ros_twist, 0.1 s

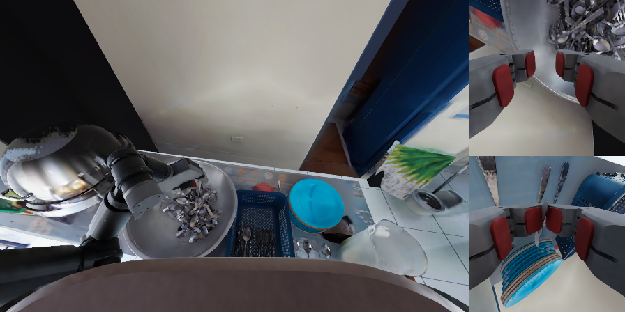R 121 -380 77, 50 49 -71, -7 85 53, 5. L 447 161 262, 39 -17 -90, -25 92 -29, 39. Base. Head 0 50. Camera 78 0 902, 63 0 -77, 0 -100 0

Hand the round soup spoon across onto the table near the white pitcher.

right_twist: {linear: {x: -0.002, y: -0.003, z: -0.039}, angular: {x: 0.00, y: 0.00, z: 0.00}}
right_gripper: {position: 0.005}
left_twist: {linear: {x: 0.000, y: 0.000, z: 0.000}, angular: {x: 0.00, y: 0.00, z: 0.00}}
left_gripper: {position: 0.036}
cmd_vel: {linear: {x: 0.000, y: 0.000}, angular: {z: 0.00}}
head: {pan: 0.00, tilt: 0.00}
